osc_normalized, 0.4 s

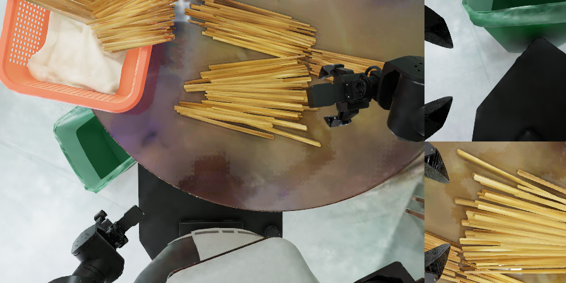R 364 -278 54, -2 17 -98, 99 14 0, 92. L -35 335 -249, -3 10 -99, -78 -62 -4, 76. Camera 295 34 1040, -4 -3 -100, -1 -100 3

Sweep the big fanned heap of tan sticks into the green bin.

[0.037, -0.002, -0.183, 0.000, 0.008, -0.013, -0.74, 0.000, 0.000, 0.000, 0.000, 0.000, 0.000, -0.67]
